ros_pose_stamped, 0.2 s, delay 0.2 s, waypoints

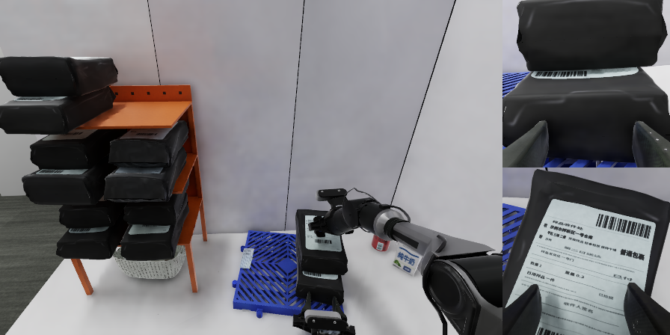R 497 -253 184, 66 7 -75, 11 -99 1, 56. L 354 -214 59, 98 -21 -3, -21 -98 -3, 58. Camera -90 -22 683, 89 -2 -45, -3 -100 -1
right_pose: {position: {x: 0.4967, y: -0.2529, z: 0.1839}, orientation: {x: -0.933, y: -0.051, z: -0.355, w: 0.016}}
right_gripper: {position: 0.0555}
left_pose: {position: {x: 0.3538, y: -0.2142, z: 0.0587}, orientation: {x: 0.711, y: -0.089, z: 0.694, w: 0.063}}
left_gripper: {position: 0.0579}

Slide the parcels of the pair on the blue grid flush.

right_pose: {position: {x: 0.4986, y: -0.2481, z: 0.1874}, orientation: {x: -0.931, y: -0.054, z: -0.361, w: 0.017}}
right_gripper: {position: 0.0549}
left_pose: {position: {x: 0.3585, y: -0.2148, z: 0.0568}, orientation: {x: 0.714, y: -0.090, z: 0.691, w: 0.068}}
left_gripper: {position: 0.0582}
